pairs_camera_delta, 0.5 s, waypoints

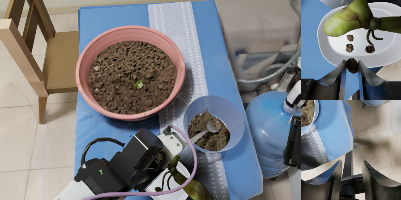R 319 120 621, 11 -4 99, 98 17 -10, 31. L -4 184 716, 43 5 90, 64 69 -34, 18. Camera 824, -2 -44 -90

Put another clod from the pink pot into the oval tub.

R: rotation rx=-0.1 ry=+0.0 rz=+0.0 grip=-1 | L: position x=+8 y=+14 z=+2 rotation rx=-0.6 ry=-0.2 rz=-1.5 grip=-7
